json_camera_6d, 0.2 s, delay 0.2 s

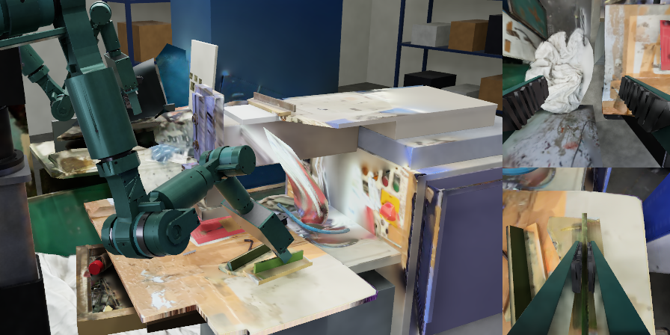R 70 190 1219, 49 66 56, 54 28 -79, 7. L -364 -188 1719, 22 87 44, 44 31 -84, 80. Camera 651, 0 -94 -33
{"right": {"position": [0.070, 0.190, 1.219], "rotation": [0.683, -0.695, 0.223, 0.540, 0.276, -0.795], "gripper": 0.007}, "left": {"position": [-0.364, -0.188, 1.719], "rotation": [0.873, -0.373, 0.313, 0.436, 0.314, -0.844], "gripper": 0.080}}

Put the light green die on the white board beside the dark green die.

{"right": {"position": [0.067, 0.189, 1.222], "rotation": [0.683, -0.693, 0.231, 0.550, 0.279, -0.787], "gripper": 0.000}, "left": {"position": [-0.366, -0.187, 1.718], "rotation": [0.874, -0.372, 0.313, 0.436, 0.314, -0.844], "gripper": 0.080}}
